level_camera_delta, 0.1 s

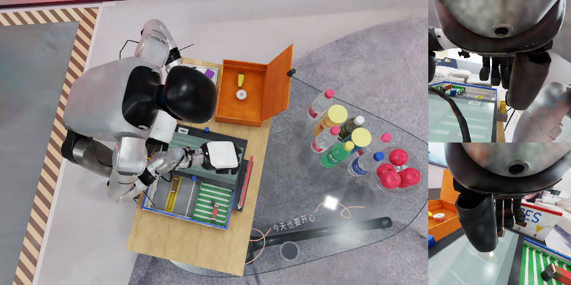R 45 1199 271, 9 100 3, 96 -9 26, 13, tips 6 98 210, -9 157 198, -14 78 131, -32 79 122, -52 87 115. L -215 1157 291, -63 73 -25, 26 50 82, 30, tips -57 -95 195, -71 -171 185, -50 -79 119, -66 -79 108, -83 -83 96. Camera 1457, 0 96 27, 100 0 0

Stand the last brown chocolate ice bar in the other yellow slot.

R498478497501500501487t500500500l500500500 L500500500500500500501t500500500i500500500m500500500
